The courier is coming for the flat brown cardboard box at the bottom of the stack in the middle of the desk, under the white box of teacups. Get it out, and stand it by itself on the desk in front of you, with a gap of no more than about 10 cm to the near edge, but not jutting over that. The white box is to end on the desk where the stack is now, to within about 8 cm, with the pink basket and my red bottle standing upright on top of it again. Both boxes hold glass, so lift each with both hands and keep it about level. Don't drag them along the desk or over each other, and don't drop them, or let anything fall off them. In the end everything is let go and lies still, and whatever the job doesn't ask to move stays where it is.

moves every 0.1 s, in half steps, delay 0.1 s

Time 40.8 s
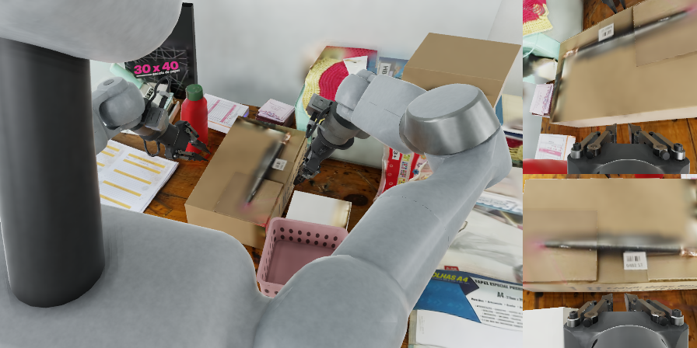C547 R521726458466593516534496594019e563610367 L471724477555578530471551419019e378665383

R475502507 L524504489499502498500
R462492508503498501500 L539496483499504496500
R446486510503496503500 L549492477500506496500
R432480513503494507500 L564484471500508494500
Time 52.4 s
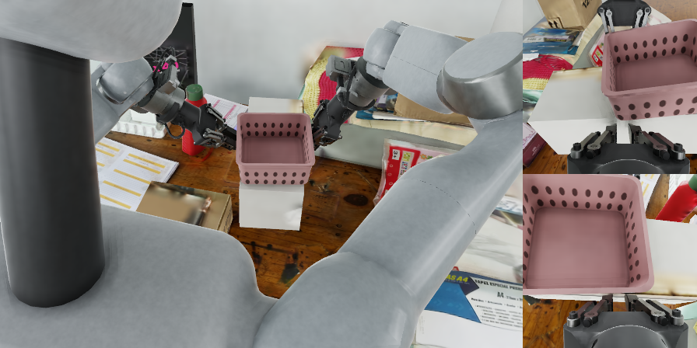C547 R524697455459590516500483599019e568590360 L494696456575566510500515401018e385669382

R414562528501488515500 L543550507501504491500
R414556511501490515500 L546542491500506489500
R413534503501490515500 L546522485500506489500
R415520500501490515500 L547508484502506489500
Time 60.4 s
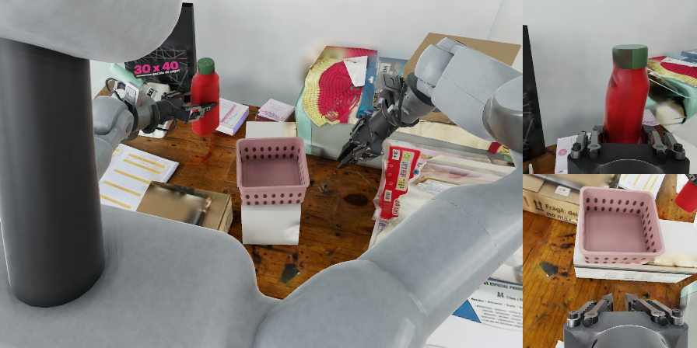C547 R542698445455588515498483598019e579594350 L474699505566533568572499431049e397681371

L621400463505538496490
L621428446503542497490e507462551
L617448436502540499490e509464546
L593480435503532501490
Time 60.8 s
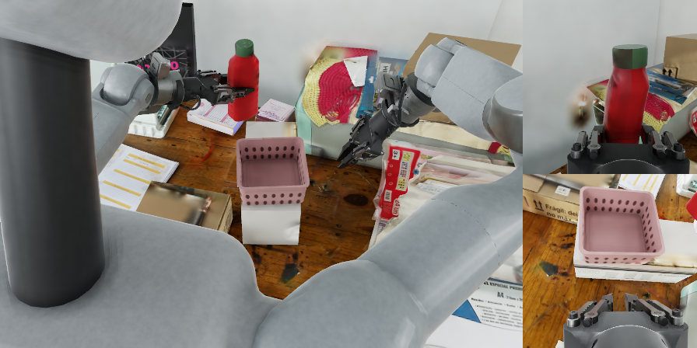C547 R542698445455588515498483598019e579594350 L498683495582531548551499414049e400675380

L576496441502522499490
L547520461502512499490
L526532477
L508532493
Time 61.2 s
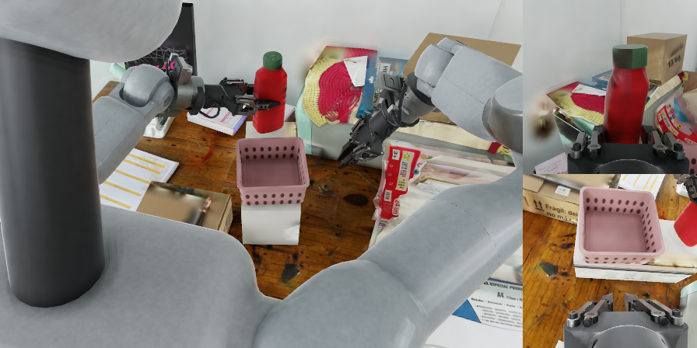C547 R542698445455588515498483598019e579594350 L511686485588532536538500408049e402674382

L504520500
L505506502e493494505
L503506503e489494506
hold
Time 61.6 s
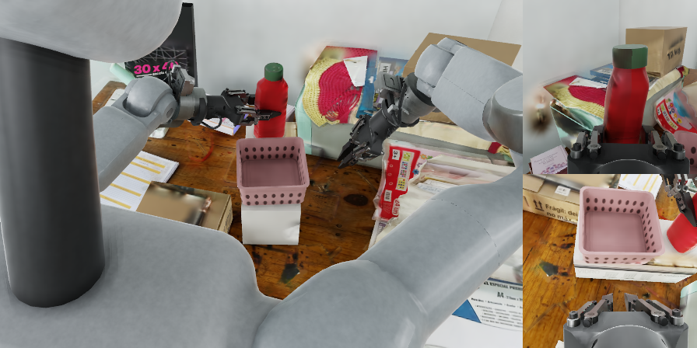C547 R542698445455588515498483598019e579594350 L511691484588531536538499408049e402674381

hold
hold
hold
L499500503500500500537
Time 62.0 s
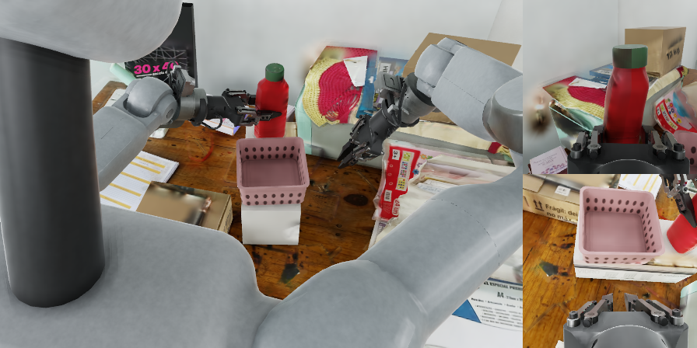C547 R542698445455588515498483598019e579594350 L512691484588531536538500408049e401674381

L499500503500500500537
L499500503500500500532
L500500500500500500514
hold
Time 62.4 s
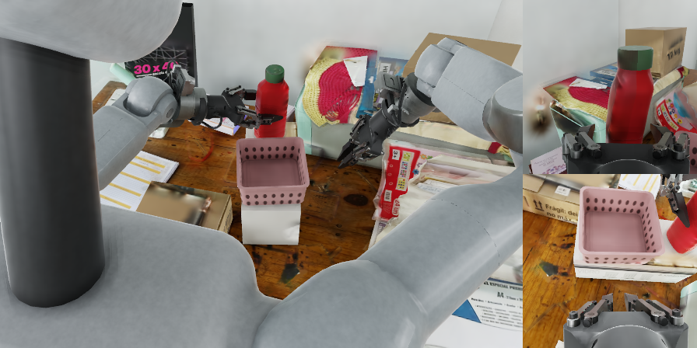C547 R542698445455588515498483598019e579594350 L511691485588531536538500408083e401674382

hold
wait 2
L492498497
L483496494
L459496488
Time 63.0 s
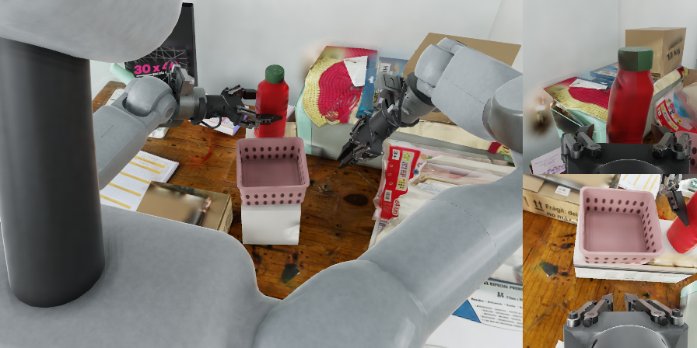C547 R542698445455588515498483598019e579594350 L511690485588531536538500408084e400674381

L442494483
L422494480
L412494476
L425482473
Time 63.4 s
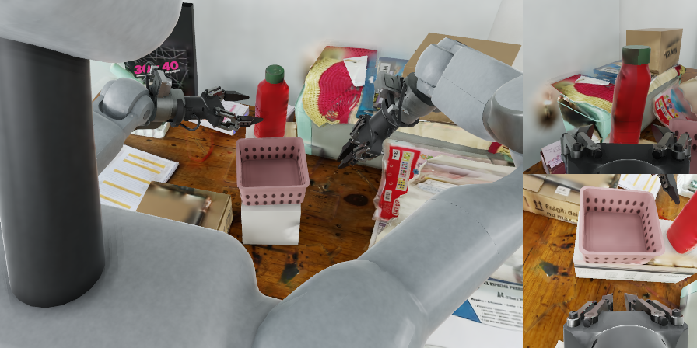C547 R542698445455588515498483598019e579594350 L498689481588531536538500408084e391675377

L446470469
L472466472
L482478481
L494488489
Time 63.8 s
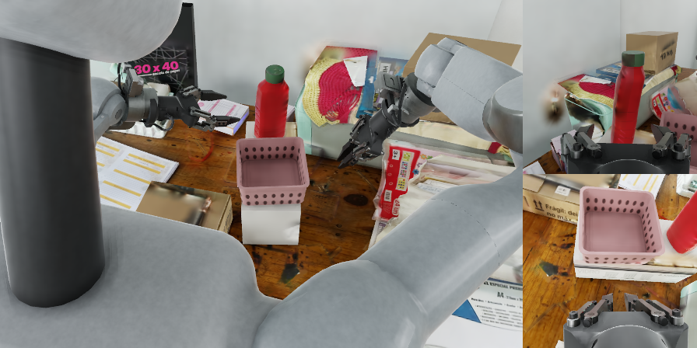C547 R542698445455588515498483598019e579594350 L488685477588531536538500408084e382676372

L499496496
hold
hold
hold
R500500500500500500540
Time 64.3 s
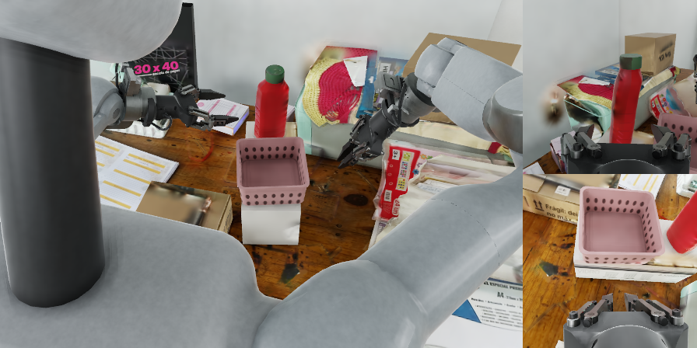C547 R542698445455588515498483598019e579594350 L487684476588531536538500408084e381676372

R500500500500500500540
R500500500500500500540
R500500500500500500540
R500500500500500500530
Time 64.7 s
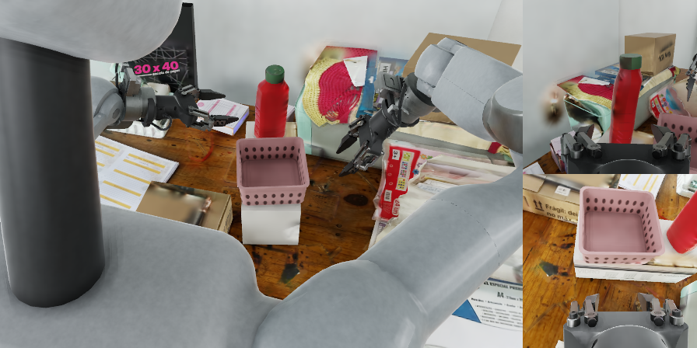C547 R542698445455588515498483598065e579594350 L487684476588531536538500408084e381676372

R500500500500500500518
R500500500500500500505
hold
hold
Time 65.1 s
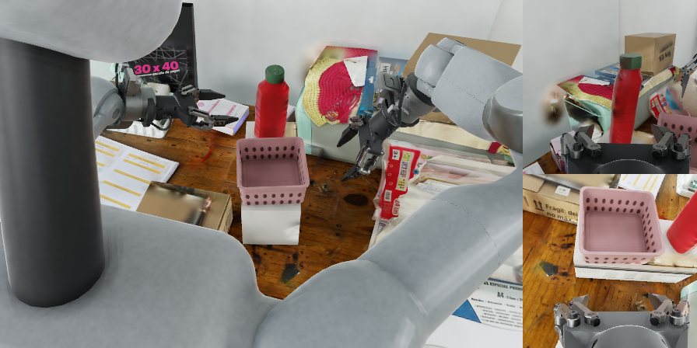C547 R542698445455588515498483598088e579594350 L487684476588531536538500408084e381676372

hold
hold
hold
hold
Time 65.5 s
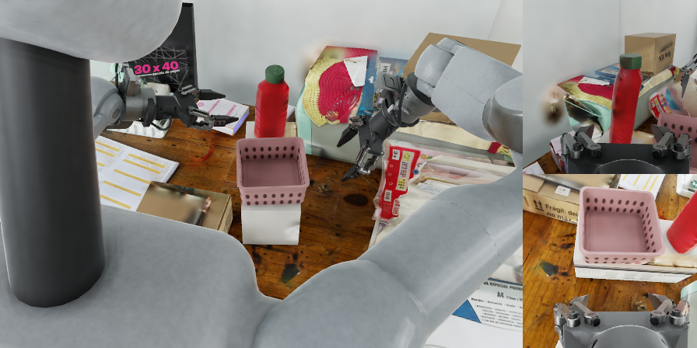C547 R542698445455588515498483598088e579594350 L487684476588531536538500408084e381676372

hold
hold
hold
hold
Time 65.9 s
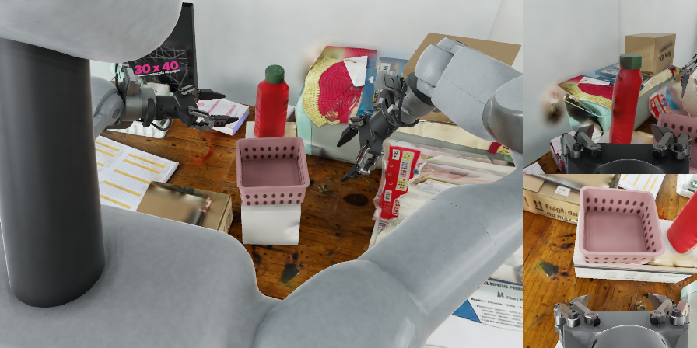C547 R542698445455588515498483598088e579594350 L487684476588531536538500408084e381676372

hold
hold
hold
hold
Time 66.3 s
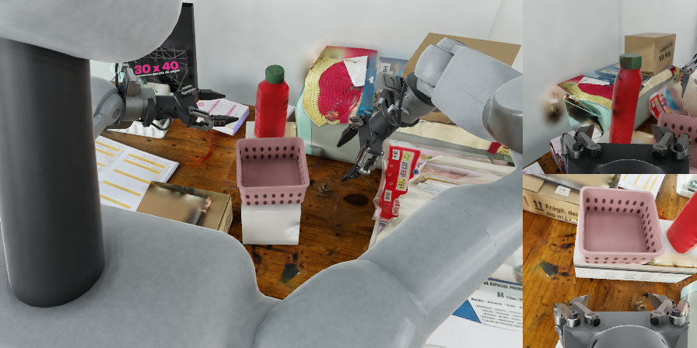C547 R542698445455588515498483598088e579594350 L487684476588531536538500408084e381676372

done
